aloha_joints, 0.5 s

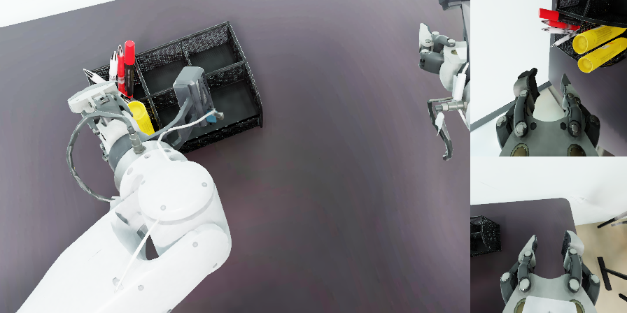R joints -76 -77 99 -113 -81 1 62, 522 -356 213, 83 -12 -55, -11 -99 5, 51. L joints 39 -79 -24 -87 106 -16 -87, 541 94 181, 79 32 -52, -54 -6 -84, 41. Camera 221 0 914, 28 -8 -96, -26 -97 0
[0.683, -1.376, -0.423, -1.516, 1.852, -0.271, -1.527, 0.34, -1.331, -1.344, 1.732, -1.973, -1.412, 0.023, 1.090, 0.42]

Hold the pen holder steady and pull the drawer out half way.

[0.738, -1.518, -0.680, -1.400, 1.854, -0.141, -1.528, 0.35, -1.462, -1.255, 1.551, -2.015, -1.627, -0.054, 0.920, 0.31]
